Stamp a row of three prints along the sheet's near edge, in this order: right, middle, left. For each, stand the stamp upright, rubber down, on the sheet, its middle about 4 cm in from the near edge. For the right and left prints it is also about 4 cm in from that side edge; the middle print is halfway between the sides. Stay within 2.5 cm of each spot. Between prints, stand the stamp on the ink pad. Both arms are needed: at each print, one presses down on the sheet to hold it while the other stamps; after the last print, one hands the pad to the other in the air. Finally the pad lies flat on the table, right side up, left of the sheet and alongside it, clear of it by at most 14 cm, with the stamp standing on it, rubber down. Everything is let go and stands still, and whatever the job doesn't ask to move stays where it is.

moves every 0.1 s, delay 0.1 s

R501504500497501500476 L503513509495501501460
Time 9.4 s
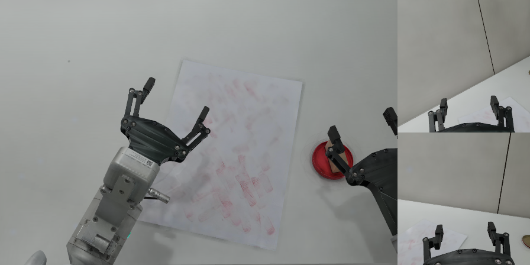C563 R553640327468495595595493531071e596651186 L494636332542493590589523460071e436648201

R502509500493501499476 L505526519490503503460
R502515499488502498485 L508538529480505505460
R504519499485504498500 L509545535473506507460
R504520500484504498500 L510542537472507508471
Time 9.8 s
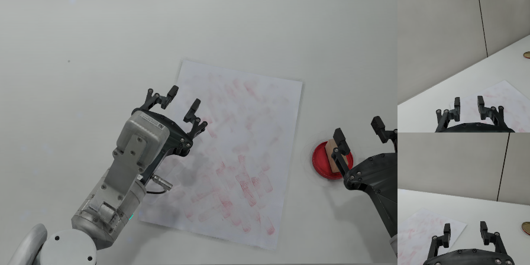C563 R554648326472512595596496529048e596651187 L497652342548521585584516449012e438644212

R504520500483504498500 L509541536472507508488
R505520500483504497500 L508542533475507508500
R504519500483504497500 L508545531477506507500
R503519501483504498500 L505537521486503505500
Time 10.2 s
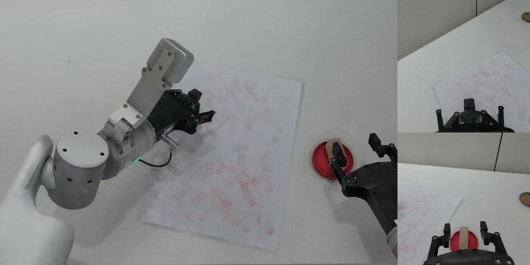C563 R556659326479538590597498524048e594651191 L500673354552556565577501437000e444633232

R502517501484504498500 L504522511496500502500
R503514501488503499500 L501517503
R502509502492502500500 L501511501
R503505502496502499500 L500505501
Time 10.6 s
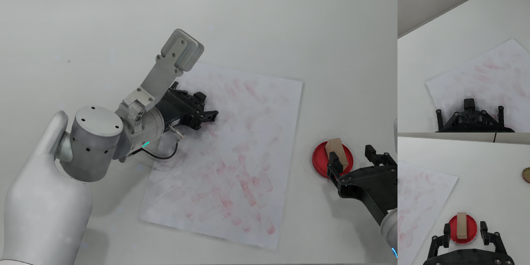C563 R557665325483555582598500520048e590651197 L502679358552558563577500437000e451627239

R501500502 L499505499
L499505499
L499504499
L499504498
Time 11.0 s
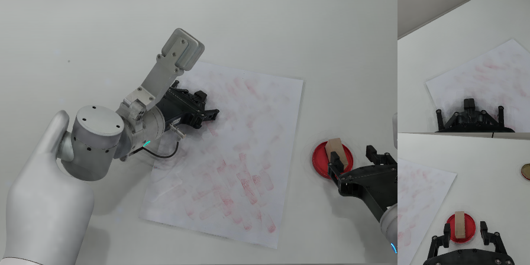C563 R557665326484555582598499519048e589651198 L502679358552558563577500437000e452626240

L499504498
L499504498
L499504498
L499504498
L499504498
L499504498
L499504499
L499504499
R494510507500501500491 L499503499
R489519514500502500491 L499503499
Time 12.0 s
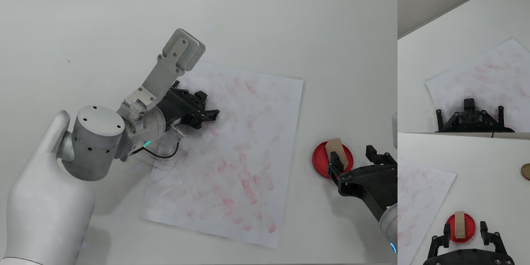C563 R557666327485555582598499518045e588651199 L502679358552558563577500437000e452626240

R489521513499501501494 L499503499
R495519510 L499503499
R499510506500500500460 L499503499
R499504501500500500460 L499503499
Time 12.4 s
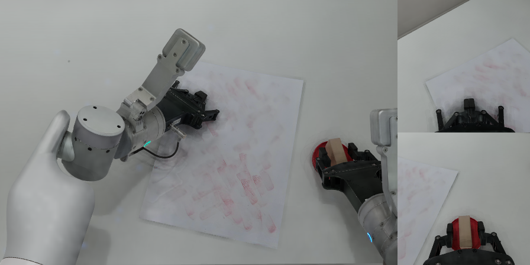C563 R554674331486556582598500517026e586651201 L502679358552558563577500437000e452626240

R499499501501500500474 L499503499
R500499500500500500483 L499503499
R500500500500500500483 L499503499
R500499500500500500483 L499503499
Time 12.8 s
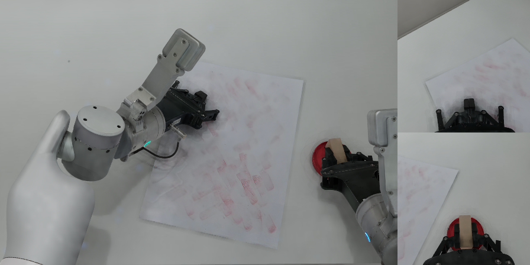C563 R554674331486556582598499517018e586651201 L502679358552558563577500437000e452626240

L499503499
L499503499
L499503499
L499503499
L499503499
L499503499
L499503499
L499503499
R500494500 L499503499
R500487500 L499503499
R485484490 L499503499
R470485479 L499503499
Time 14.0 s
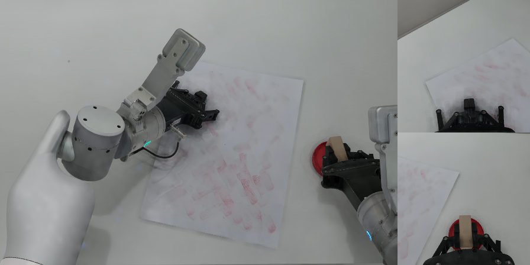C563 R553669330487556582599499517018e584652200 L502679358552558563577500437000e452626240

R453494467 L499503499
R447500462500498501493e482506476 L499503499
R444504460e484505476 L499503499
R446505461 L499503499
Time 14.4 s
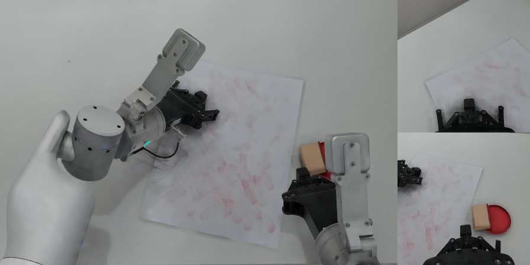C563 R534667316486555582598499517000e577654194 L502679358552558563577500437000e452626240

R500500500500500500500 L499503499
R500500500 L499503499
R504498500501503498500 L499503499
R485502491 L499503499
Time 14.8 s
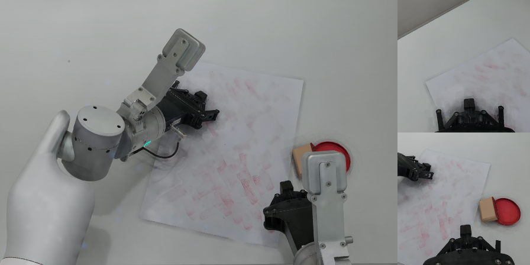C563 R528667312486555582598499517000e575654191 L502679358552558563577500437000e452626240

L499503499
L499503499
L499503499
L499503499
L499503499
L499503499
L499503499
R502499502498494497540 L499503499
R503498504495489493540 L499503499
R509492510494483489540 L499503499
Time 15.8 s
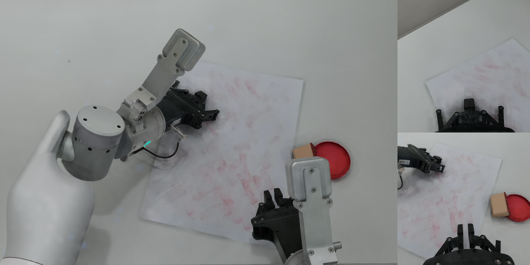C563 R528668312482560578597496526028e580652196 L502679358552558563577500437000e452626240

R509490512492478487540e553477554 L499503499
R513490514491477485529e571457567 L499503499
R514489515492477484516 L499503499
R519490518493477483500 L499503499
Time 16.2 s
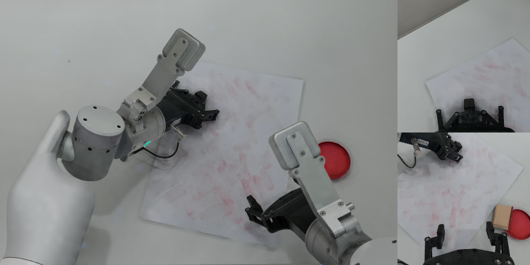C563 R530666315469574560580486558069e599638217 L502679358552558563577500437000e452626240

R517492517492477484500 L499503499
R517494517492477484500 L499503499
R517494517492477484500 L499503499
R518496518492478484500 L499503499
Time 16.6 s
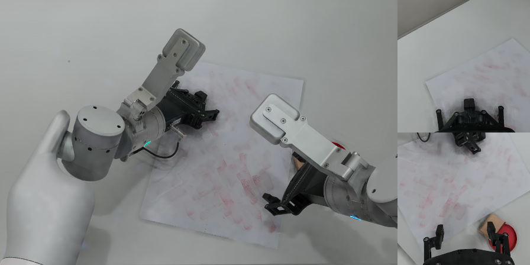C563 R533666318468587537550483585069e610610238 L502679358552558563577500437000e452626240

R518496518492478484500 L499503499
R515499516491477484500e469446530 L499503499
R514499516491477484500e459458527 L499503499
R515500516491477484500 L499503499
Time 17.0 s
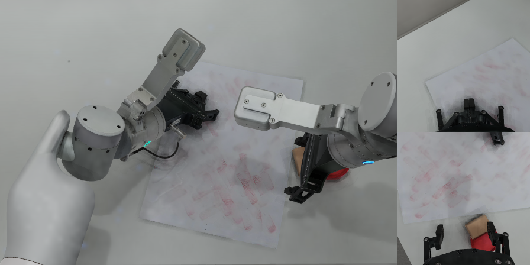C563 R538667323479597515515488598069e599590250 L502679358552558563577500437000e452626240

R513502514491478485500 L499503499
R511502512493482488500 L499503499
R508502509494486491500 L499503499
R505501506497494495500 L499503499
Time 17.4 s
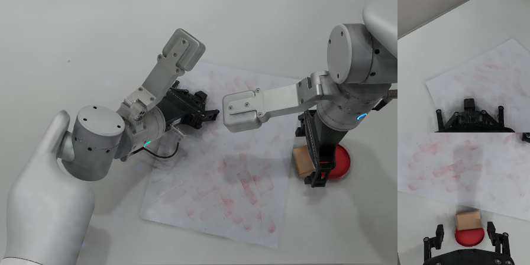C563 R542668327494600500485500599069e582585255 L502679358552558563577500437000e452626240

R502501502 L499503499
R502500500 L499503499
R502500500 L499503499
R502500501 L499503499
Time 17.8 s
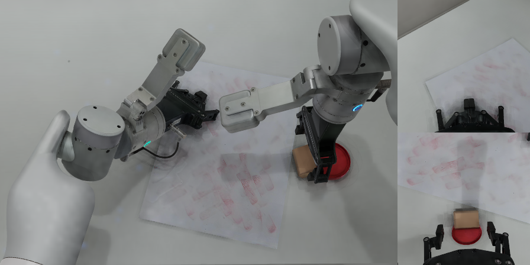C563 R542668327496600499484500599069e577586256 L502679358552558563577500437000e452626240

R502500501 L499503499
R502500500 L499503499
L499503499
R502500500 L499503499
R503500501 L499503499
